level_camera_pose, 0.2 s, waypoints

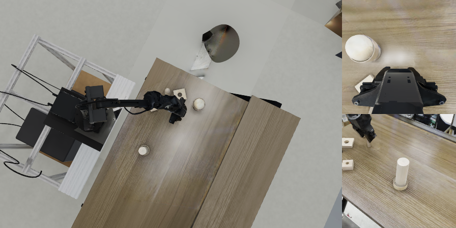R 35 1328 127, 34 93 -16, -46 2 -89, 30. Camera 1374, 0 100 9, 100 0 0
R509832282534593484454502411030

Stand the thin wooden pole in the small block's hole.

R510834281535592483454501411029
